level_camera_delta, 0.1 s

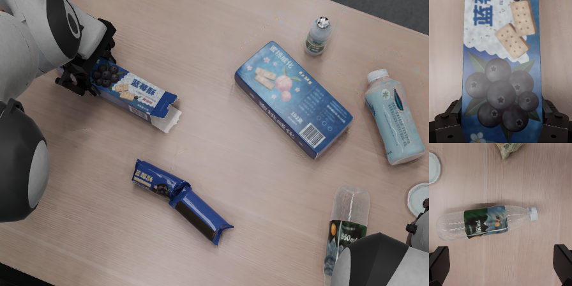R 265 949 84, -1 100 -2, -33 -2 -95, 85. L -211 1217 444, 29 94 -17, -48 -1 -88, 50. Camera 1252, 0 97 25, 100 0 0

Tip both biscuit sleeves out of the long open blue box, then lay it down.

L500506502500500499460
